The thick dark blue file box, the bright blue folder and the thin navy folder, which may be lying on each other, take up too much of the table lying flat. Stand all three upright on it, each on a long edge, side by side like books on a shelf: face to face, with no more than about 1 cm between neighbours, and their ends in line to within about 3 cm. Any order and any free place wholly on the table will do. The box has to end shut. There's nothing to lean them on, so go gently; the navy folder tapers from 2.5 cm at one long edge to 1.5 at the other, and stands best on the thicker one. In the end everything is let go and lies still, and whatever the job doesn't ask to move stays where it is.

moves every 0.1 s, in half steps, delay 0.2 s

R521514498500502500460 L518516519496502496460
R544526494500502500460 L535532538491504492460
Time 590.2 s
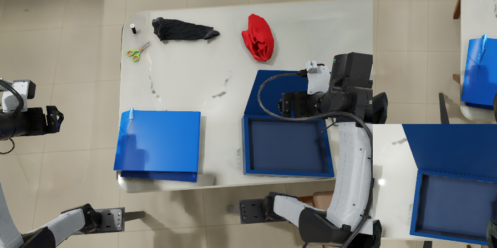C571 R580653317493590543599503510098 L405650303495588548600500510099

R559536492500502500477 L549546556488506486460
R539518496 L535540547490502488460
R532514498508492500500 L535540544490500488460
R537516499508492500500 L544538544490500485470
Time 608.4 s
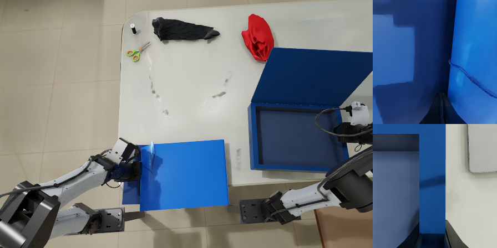C571 R642710318496591542600505497017 L457734276529596503595471507000

R491516492 L473482494
R482530484499498499490 L450464492
R482530484 L449464493
R481524485501496496490 L434472485499506504500
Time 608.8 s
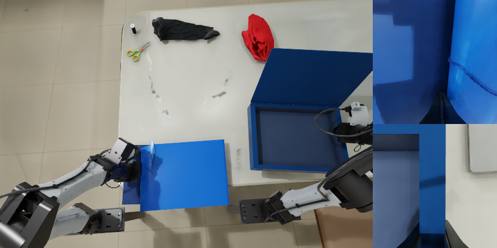C571 R640713316495591541600506497017 L456731277532595504594468508000

R487518488504494490490 L423480477495510506500
R490510490505494489490 L430484481495510506500
R484506488507494487490 L430504478496514504500
R484502488508494486490 L430522478496516502500
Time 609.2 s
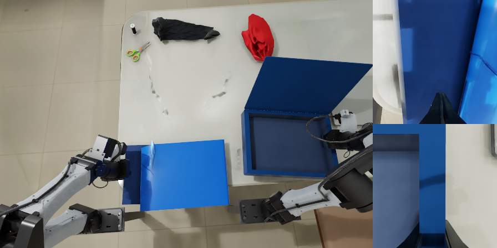C571 R635722312492592538599510498017 L445727277532594506594467511000

R490494493508494486490 L443524482497512503500
R486500492507494487490 L467530477494514503500
R481504491507494487490 L489530479496516504500
R467508486507492487490 L494534486497512503500
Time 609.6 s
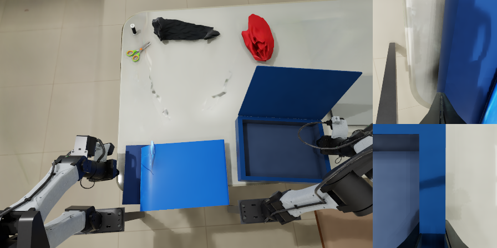C571 R631725309493592539600508499017 L437729276533594505594467509000

R457508484504492487490 L497536492497508503500
R453504489504490487490 L501536496499506501500
R454500490505492486490 L506534497
R476494497504496487490 L520524499
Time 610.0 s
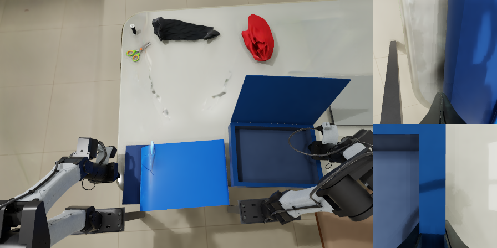C571 R622729305493592540600507502017 L437733274534594502594466505000

R493490499503498491490 L537514502
R503492503501500493490 L547508503
R504492501 L548508501497496503500
R503492500 L554506501497494500500
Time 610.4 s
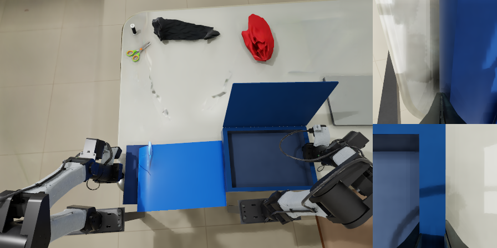C571 R619729305495591542600504504017 L442735274532595502595468501000

R500494497 L557504504496494499500
R497496497 L555502508497492497500
R496498496 L550500514500492497500
R494500495 L547498520503494494500
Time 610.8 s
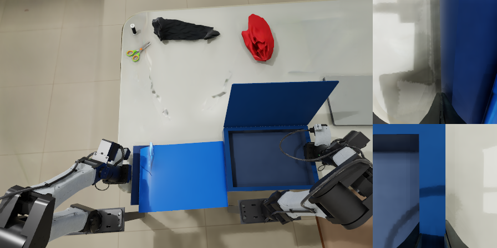C571 R620728305498591542600501504017 L449737273530595499595470502000

R496502496 L536496523505494494500
R497502497 L535494524505496494500
L533492526505498494500
L536494526505500494500
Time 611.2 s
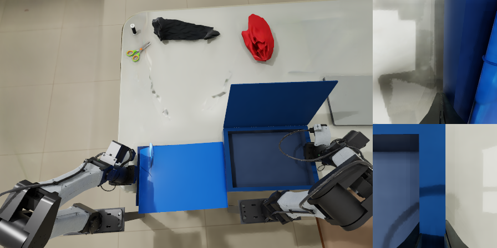C571 R620728305498591542600500504017 L453737272529596499596471505000

L538494524507500493500
L539494526507500493500
L538492524508500494500
L533492526508500494500
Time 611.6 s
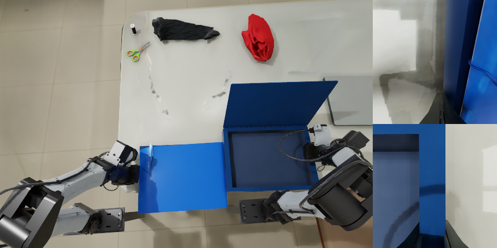C571 R620728305498591541600501504017 L455737272529596498596471505000

L528492526510500493500
L524492528508500491500
L524492528508500491500
L524492528508500491500
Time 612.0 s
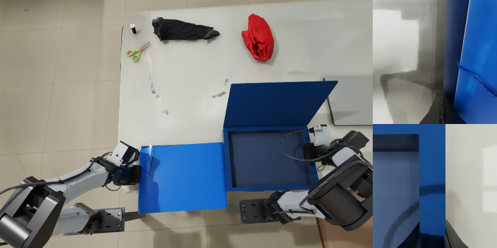C571 R620728305498591541600501504017 L456737272528596498596472506000

L525492526508500491500
L525492526508502491500
L522492526508502491500
L522490526508502491500
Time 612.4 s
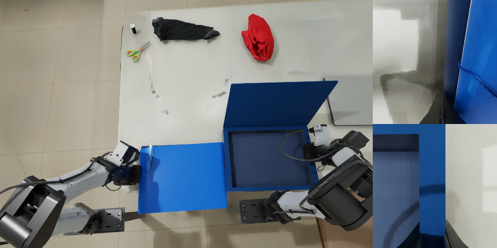C571 R620728305498591542600501504017 L456737272528596498596472506000

L522490526510502493500
L522490526510502493500
L521490525510502493500
R503474500 L493486516510502493500
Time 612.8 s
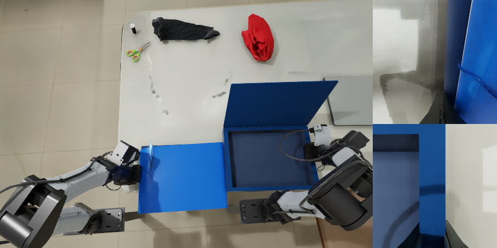C571 R620728305498591542600501504017 L456737272528596498596472506000

R507448501 L465480505510502493500
R507444501 L463480501508502491500
R494428500 L433456498505502489500
R484420502 L409442489498504487500
R468430502504498498490 L404436495494504489500
R459444506506498497490 L425436498494512489500
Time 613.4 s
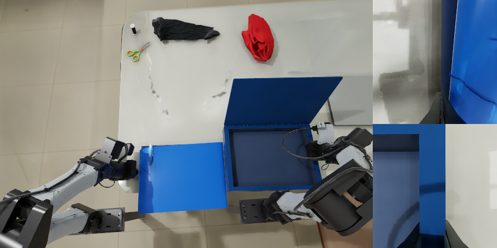C571 R618720304496592540600503503017 L449730279539592509591460508000

R458460507506498497490 L448446497490518488500
R472476504 L467468480487516491500
R463486501 L470474485485512489500
R453490500503502494490 L473472497485510486500
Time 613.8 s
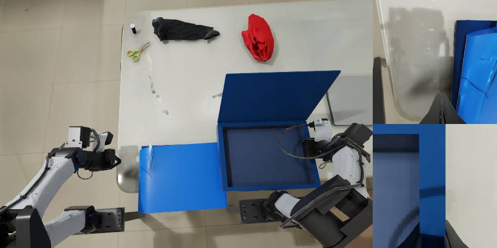C571 R610713305494591541600504506017 L438718288545588514588453507000

R441488502504502493490 L465462520487506485500
R461486504505504491490 L473470511490506488500
R466488507505506491490 L482472510488506486500
R466488510507508490490 L486472512487506485500
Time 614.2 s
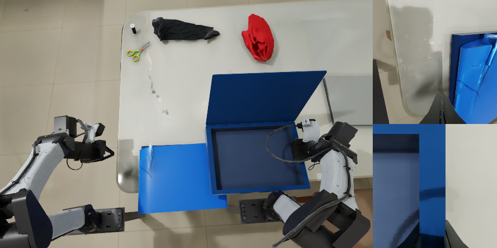C571 R598713303491591540599506508017 L433712295551585515585448504000

R451488512508508488490 L480468530487504482500
R468486514510506490490 L485476519488502486500
R471484517510510490490 L491478519488502483500
R468484519512510490490 L498478523485502481500
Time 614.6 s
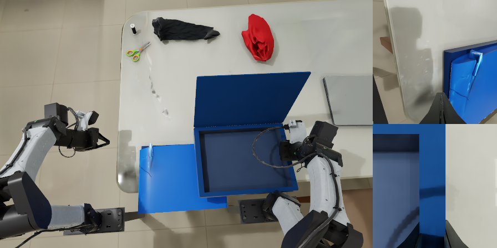C571 R587713301491592538599506510017 L430707305557581515581442503000

R455482521514510488490 L494474541487500479500
R470482524515508490490 L495482526488500483500
R471480528517512491490 L502484524488500483500
R467480532520512491490 L508486529485500481500
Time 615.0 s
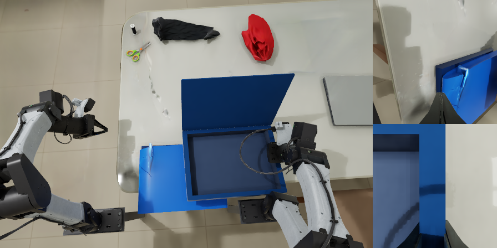C571 R577714299491593535599506511017 L429702315563576516576436501000

R453476535522512491490 L509484549487498479500
R466474539524510492490 L507492531485498483500
R466472542525514494490 L518494528484498482500
R459472547528514493490 L528496532482498481500
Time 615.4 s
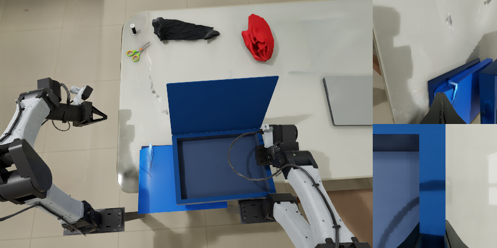C571 R568715296493594532599504511017 L428699326569570519571430500000

R444470549530512495490 L533496550485498478500
R454470552530510498490 L527502533484498482500
R454468555531514499490 L529506533484496482500
R444464560535514500490 L535508538485496481500
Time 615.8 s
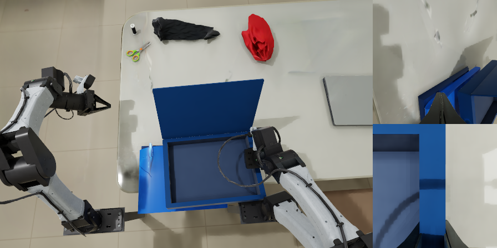C571 R560716293496595530599501512017 L432697336575564519565424499000

R426462562537512502490 L543510554487496479500
R434456567538510506490 L534512540488496483500
R431456564540510504490 L519514515487496491500
R427458558540510504490 L503512494486496495500
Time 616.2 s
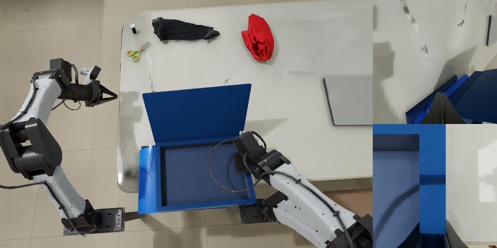C571 R552718290498596528599499510017 L438697345580557519558419500000

R418458555541510506490 L497510489487498496500
R433460557538508506490 L495512487487498499500
R449464551538510506490 L495514487487498499500
R458464548538508506490 L494516486487498499500
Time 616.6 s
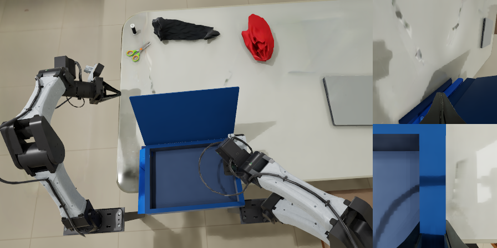C571 R543718287499596529600498510017 L439697346581556519557418501000

R459466544538508506490 L495516487489500500500
R463468542537506504490 L497514489490500499500
R466468545536506506490 L497508492494500500500
R468468546534504505490 L497502494
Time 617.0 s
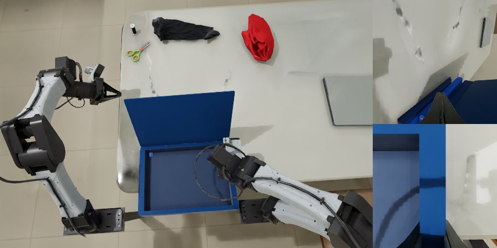C571 R540718285500595532600498507017 L440698345581556517556417505000

R469470548534502505490
R468470546534502505490
R469470545534500505490
R470470546534500505490
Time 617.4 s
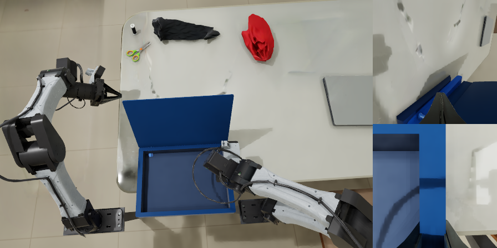C571 R539719283500595532600498506017 L440699345581556516556417506000

R472470550533500503490
R473470555533500503490
R476468557533500503490
R476468557533498503490
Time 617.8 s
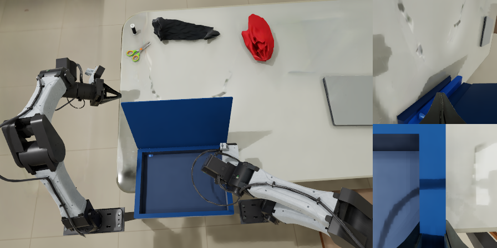C571 R538719281500595533600498505017 L439699345581556517556417506000

R479468557533498503490
R479468557533498503490
R478468556533500503490 L499496501
R479470552528500505490 L499496501
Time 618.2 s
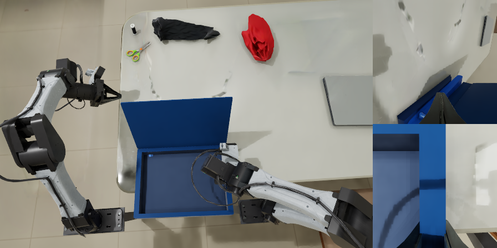C571 R538719282500594534600498506017 L439699344581556516556417506000

R480474545527502506490 L499496501
R483478536522504509490 L500496503
R481480529516504509490 L500496503
R481484520512504511490 L500494503
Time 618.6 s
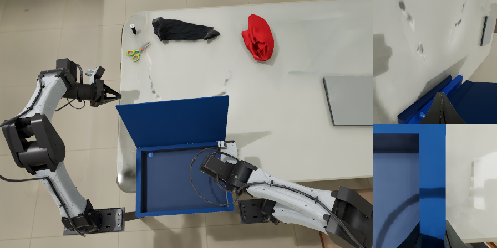C571 R537717286502591541600494508017 L439699344581556516556417506000

R482488513507502510490 L500494503
R486492506503502508490 L500494503
R492494503502502507490 L500496503
R494496500 L500494503
